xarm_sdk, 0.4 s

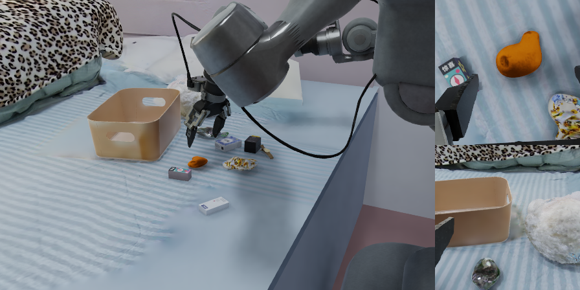R 427 -209 229, 96 15 -25, 15 -99 -1, 100. L 438 56 73, 29 -11 -95, -33 -95 0, 79. Camera -35 964 499, 40 -83 -39, -90 -43 0
right.set_servo_cartesian([427.5, -208.9, 229.0, -177.7, -75.7, 6.4])
right.set_gripper_position(850)
left.set_servo_cartesian([438.3, 56.4, 73.3, 179.7, -18.1, -19.0])
left.set_gripper_position(670)

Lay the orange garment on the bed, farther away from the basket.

left.set_servo_cartesian([446.1, 54.1, 42.9, 179.4, -17.9, -18.8])
left.set_gripper_position(668)
